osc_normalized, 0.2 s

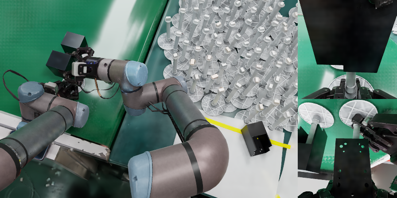R 622 320 188, 20 92 -34, -98 18 -10, 63. L 622 331 40, 85 -15 -50, -18 -98 0, 21. Camera 154 -44 1099, 38 5 -93, 13 -99 0

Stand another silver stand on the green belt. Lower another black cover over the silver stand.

[0.008, -0.002, -0.069, 0.000, 0.000, 0.000, 0.46, 0.000, 0.000, 0.000, 0.000, 0.000, 0.000, 1.00]
